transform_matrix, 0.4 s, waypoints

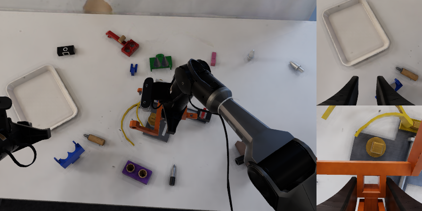R 329 -6 128, 2 24 -97, 100 -6 1, 30. L 220 330 243, 56 12 -82, 15 -99 -3, 21. Camera -1 -14 873, 43 4 -90, 6 -100 -2
right matrix: 0.060 0.998 0.025 0.329 0.970 -0.064 0.237 -0.006 0.238 0.010 -0.971 0.128; gripper: 0.030
left matrix: 0.815 0.154 0.559 0.220 0.107 -0.988 0.115 0.330 0.570 -0.034 -0.821 0.243; gripper: 0.021

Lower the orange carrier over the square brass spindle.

right matrix: 0.272 0.960 0.066 0.339 0.928 -0.280 0.247 0.028 0.256 -0.006 -0.967 0.133; gripper: 0.000
left matrix: 0.799 0.163 0.579 0.229 0.114 -0.986 0.120 0.331 0.591 -0.030 -0.806 0.248
